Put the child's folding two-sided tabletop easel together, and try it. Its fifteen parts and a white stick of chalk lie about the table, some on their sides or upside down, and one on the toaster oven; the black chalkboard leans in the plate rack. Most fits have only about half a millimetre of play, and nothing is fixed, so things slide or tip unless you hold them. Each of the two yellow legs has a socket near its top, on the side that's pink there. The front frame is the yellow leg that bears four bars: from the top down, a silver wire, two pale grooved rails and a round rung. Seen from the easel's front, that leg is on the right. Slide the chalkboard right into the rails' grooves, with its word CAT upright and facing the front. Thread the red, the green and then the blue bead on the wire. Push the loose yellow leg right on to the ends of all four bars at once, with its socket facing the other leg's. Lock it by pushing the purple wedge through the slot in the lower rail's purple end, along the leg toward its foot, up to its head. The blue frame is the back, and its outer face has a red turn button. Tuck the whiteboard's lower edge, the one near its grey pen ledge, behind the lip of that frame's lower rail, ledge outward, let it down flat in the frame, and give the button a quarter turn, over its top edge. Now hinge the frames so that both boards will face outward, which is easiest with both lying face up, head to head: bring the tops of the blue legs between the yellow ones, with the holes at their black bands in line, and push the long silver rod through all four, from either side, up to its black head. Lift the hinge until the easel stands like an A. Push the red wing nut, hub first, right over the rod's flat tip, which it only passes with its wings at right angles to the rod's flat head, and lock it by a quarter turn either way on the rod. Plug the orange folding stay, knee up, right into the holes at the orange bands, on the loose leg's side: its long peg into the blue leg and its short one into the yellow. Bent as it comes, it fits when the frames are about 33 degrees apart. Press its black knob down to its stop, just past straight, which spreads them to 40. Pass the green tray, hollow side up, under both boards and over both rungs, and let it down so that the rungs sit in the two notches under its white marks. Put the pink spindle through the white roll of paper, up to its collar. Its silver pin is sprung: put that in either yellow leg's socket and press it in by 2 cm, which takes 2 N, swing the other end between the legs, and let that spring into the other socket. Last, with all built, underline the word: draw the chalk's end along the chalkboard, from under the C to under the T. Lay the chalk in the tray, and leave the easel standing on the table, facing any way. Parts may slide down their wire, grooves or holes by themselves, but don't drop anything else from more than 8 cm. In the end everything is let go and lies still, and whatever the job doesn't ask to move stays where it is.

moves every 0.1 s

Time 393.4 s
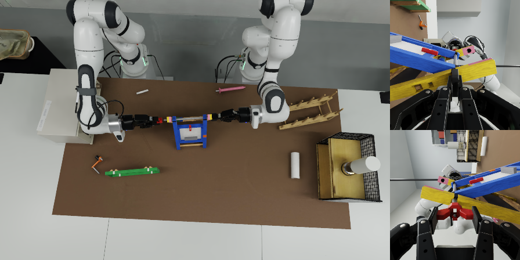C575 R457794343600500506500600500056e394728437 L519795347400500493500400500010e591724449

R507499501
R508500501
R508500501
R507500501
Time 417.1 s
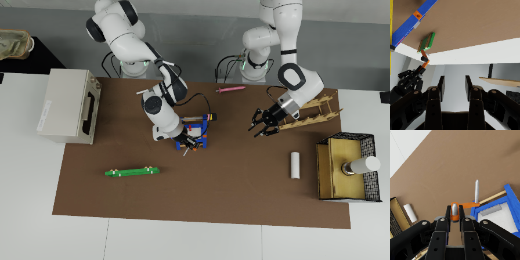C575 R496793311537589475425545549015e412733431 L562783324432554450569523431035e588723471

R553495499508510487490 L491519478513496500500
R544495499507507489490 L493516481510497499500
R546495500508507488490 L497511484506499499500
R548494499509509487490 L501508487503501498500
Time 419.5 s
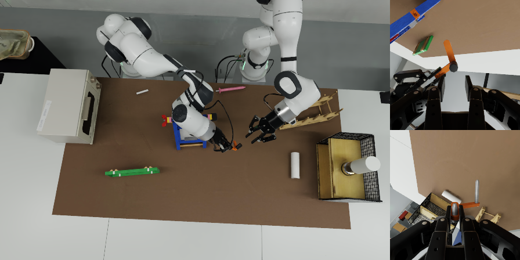C575 R540793311562576479476543587015e426746419 L560787318434559454571530436035e588723463

R506494500502499496490 L500502502
R503497500
hold
hold
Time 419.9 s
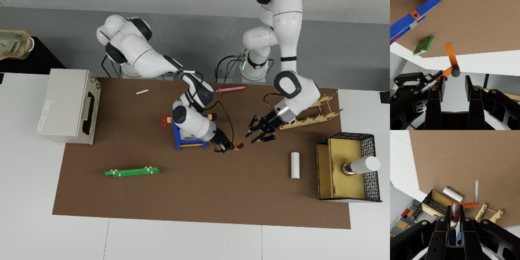C575 R541792311564574480478542588015e426747418 L560787318434559454571530436035e588723463

R498500501
R498500501
R498500502
R499500502
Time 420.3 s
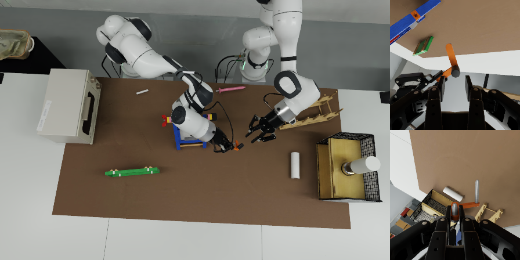C575 R541791311564574481477543588015e426747418 L560787319434559454571530436035e588723464

R499500502
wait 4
L493506494
L486511490499501501500
L484513488
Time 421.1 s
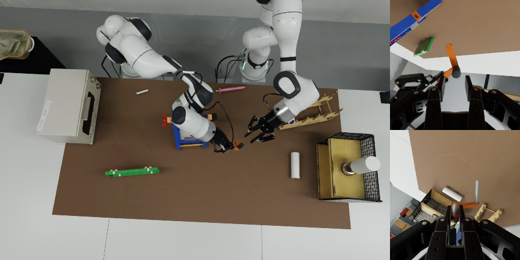C575 R541792311564574481477542588015e426747418 L558789319433559455570531436035e588723463

L482515485499500502500
L484513482498499502500
L486511481497499502500
L488508482497499501500
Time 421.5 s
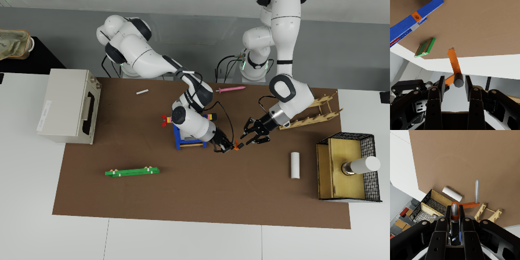C575 R541791311564574481477542587015e426747418 L554793317432559456570532436035e589723460

L489506482497499501500
L490505482497499501500
L490504482497499501500
L490505482497499501500
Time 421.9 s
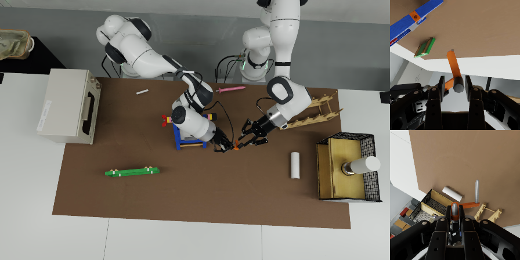C575 R541791311564574481477542587015e426747418 L552794316432559456570532436035e589723458

L491504482497499501500
L493502484497499501500
L494501485497499501500
L496500486497499501500
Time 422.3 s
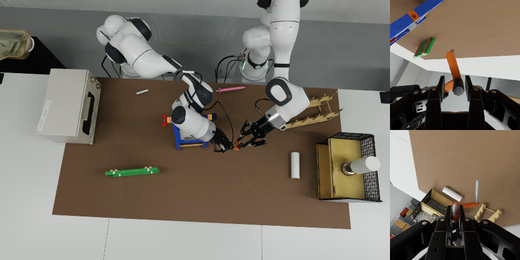C575 R541791311564574481477542587015e426747418 L551795315432558456569532436035e589723457

L496499486497499501500
L496499487497499500500
L496499487497499500500
L496500489
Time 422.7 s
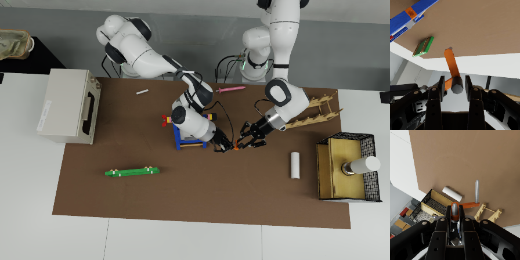C575 R541791311564574481477542587015e426747418 L551795314432558455570531435035e589723456

L497501492
L499501495
hold
hold
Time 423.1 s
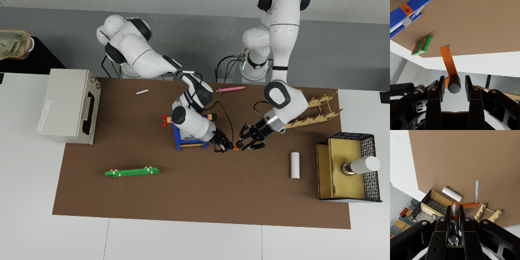C575 R541792311564574481477542588015e426747418 L550796311432557454570531435035e589723454

L501499502
L501499502
L501499502
L501499502
L501499502
L501499502
L501499502
L501499502
L501499502500500500465
L501500502500500500465
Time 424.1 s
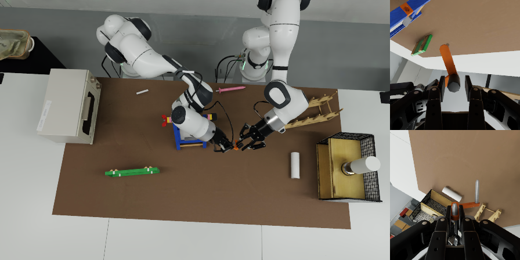C575 R541792312564574481477542588015e426747418 L550795311432557454570530435035e589723454

L501500502501500500466
L502501501501499500480
L502502501501499500481
L502502501501499500481
L502502501
L502501501
L502501501
L502501501
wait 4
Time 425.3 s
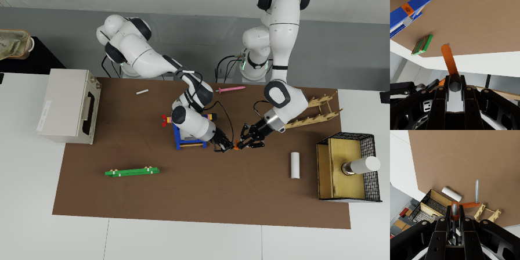C575 R541792312564574481476542588015e426747418 L550795312432557454570531436019e589723455

R500500499500500500516
R500500499500500500516
R500500499500500500516
R500500499500500500508
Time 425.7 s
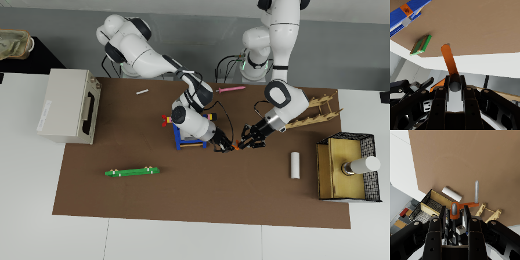C575 R541792312564574481477542588031e426747418 L551796312433557453571531437019e589723455

L496498500
L495497500
L495497500
L495498500
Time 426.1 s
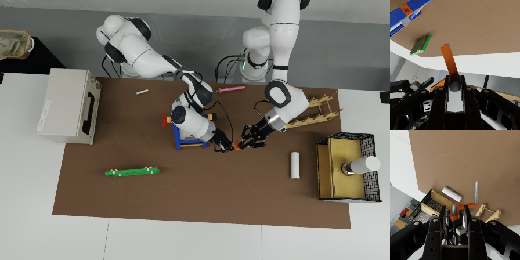C575 R541792312564574481477542588031e426747418 L551796312433557453571531437019e589723455

L495499500
L496499500
L498499499
R492490502
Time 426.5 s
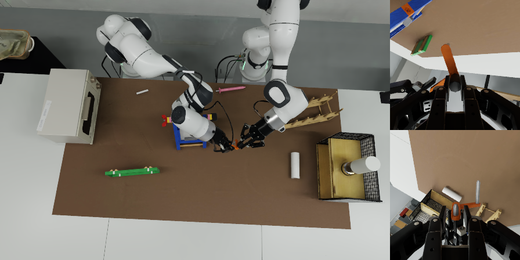C575 R541791312564574481477542588031e426747418 L550795312433557453571531436019e589723455

R484481504
R477473507
R473469512
R479479513
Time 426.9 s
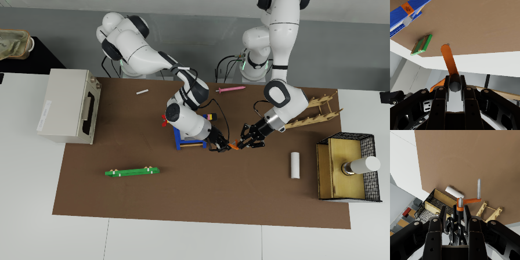C575 R536785311564574480478543588031e424744420 L550795312433557453571531436019e589723455

R487490513
R494501512
R498506510
R499506508
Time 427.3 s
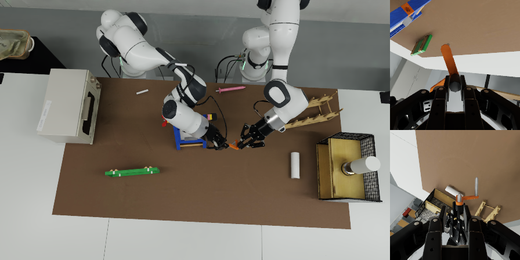C575 R533781312564574480478543588031e422742422 L550795312433557453570531436019e589723455

R498504507
R498502506
R498500504
R498499502
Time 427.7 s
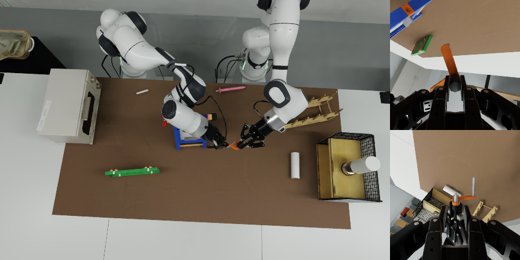C575 R533782314564575481477542588031e421741422 L550795312433557454570531436019e589723455

hold
hold
hold
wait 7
R492490499502501502500 L498504506494506499490
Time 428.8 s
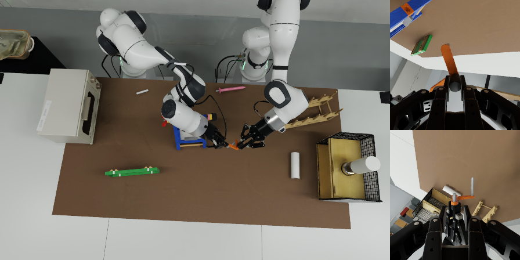C575 R533782314564575481476542588031e421741423 L550795312432557454570530435019e589723454

R482479500503502503500 L497508511489512499490
R476481496508506507500 L497512516484516499490
R473487492513509511500 L497515518482517499490
R469498496516511514500 L496515519481517499490
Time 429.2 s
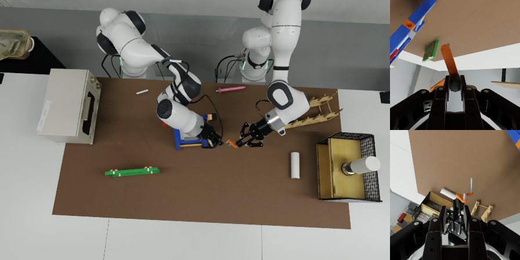C575 R525778315559580486477533591031e420740423 L549799316426553458558517420019e590723454

R469506500516512515500 L495513520480516500490
R468507507513511513500 L495511518481514501490
R467503513511510511500 L496509517483512501490
R463498518509509510500 L497508515484511501490
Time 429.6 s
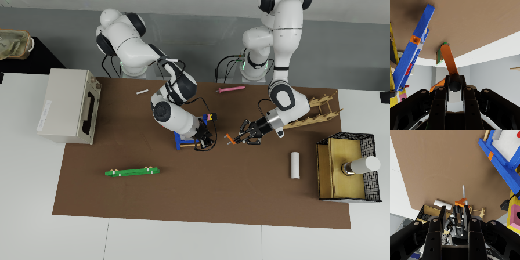C575 R516779317550587493481518596031e420741422 L548803321420547463543501410019e591723453

R470496515506508508500 L497505510489506501490
R466494520505507508500 L497505510489506502490
R462495525505507508500 L496505511488506502490
R457494530506507508500 L497507512487508502490
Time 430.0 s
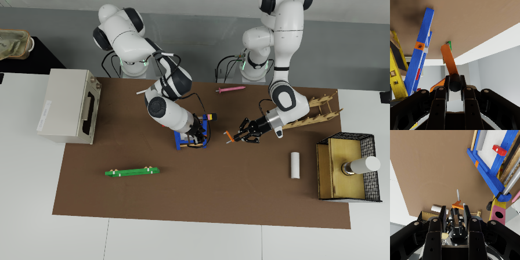C575 R508776322545589496483513598031e417737426 L547804324417543465534490406019e591723453

R465496524505506506500 L498506509490505502490
R465497528505506506500 L498506509489505502490
R464500531506506506500 L497505510488505503490
R461501536507507506500 L496506512486507503490
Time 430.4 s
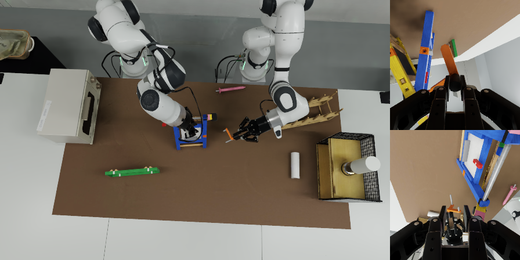C575 R499775329540591499485508599031e414732433 L546806326414540468525479406019e592724452

R469501528505506505500 L498505509490504503490
R473509531505506504500 L498506509489504503490
R477518535505506504500 L497506510487505503490
R478524537505506505500 L496506511486506503490
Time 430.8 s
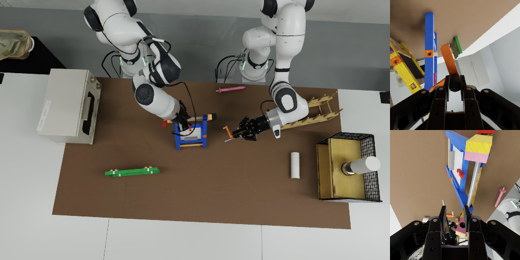C575 R492776336538593501487504599031e411728440 L546808329412536470519470407019e593724450

R485530533504506504500 L496509514482508503490
R492533528502506503500 L496510515479509503490
R496524518500505502500 L496512517477510504490
R498515510500505501500 L496512517477510505490
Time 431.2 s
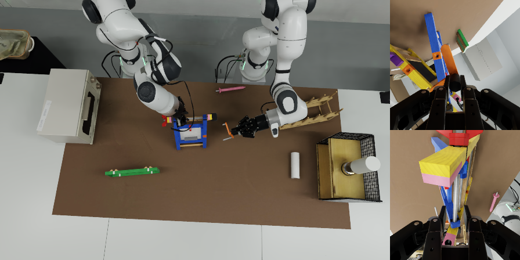C575 R489786345534594505489499599031e410725448 L545812334407529476507449414019e594724447

R499505504499504501500 L495512517476509505490
R500499501499504500500 L495512516476508505490
R501497500499503500500 L495512517475508506490
R501497499499503500500 L495511517475507506490
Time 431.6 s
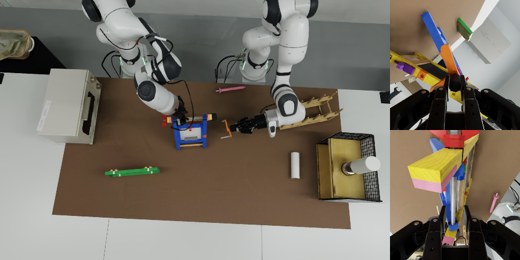C575 R489787346534594504490499600031e410725449 L543816340404520482499430429019e596726443

R501498499499503500500 L495512516475507506490
L495512516475506506490
L495511515476506506490
L495510514479505506490
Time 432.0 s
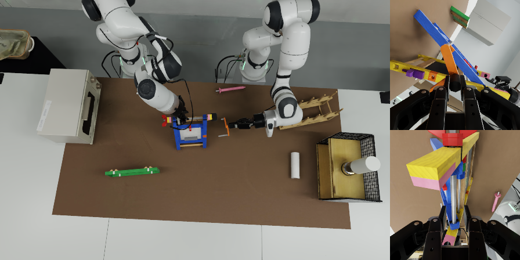C575 R489787346534594503493500600031e409724450 L542820345402511486497414449019e598727438

L496509512482504505490
L498506509488502504490
L498505508490501503490
L498504509490501503490
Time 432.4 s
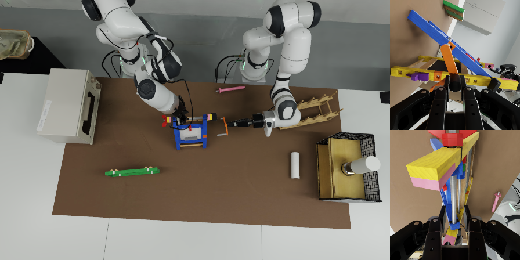C575 R489787346534594503493500600031e409724450 L541822347401506489499407462019e599729434

L498505510490502503490
L498506511490502503490
L498506510491502502490
L499505508494501501490
